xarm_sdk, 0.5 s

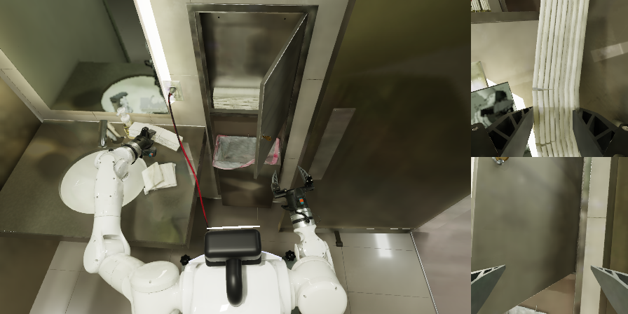R 421 -201 211, 96 18 20, 17 -98 8, 84. L 684 364 120, 83 -28 -49, -39 34 -86, 36. Camera -110 -8 1101, 56 0 -83, -3 -100 -2
right.set_servo_cartesian([420.8, -200.6, 210.8, 21.2, -77.4, 169.0])
right.set_gripper_position(842)
left.set_servo_cartesian([683.9, 363.8, 120.3, -119.8, 9.7, -114.1])
left.set_gripper_position(357)

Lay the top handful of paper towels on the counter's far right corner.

left.set_servo_cartesian([741.0, 328.3, 82.3, -120.0, 6.8, -112.7])
left.set_gripper_position(0)
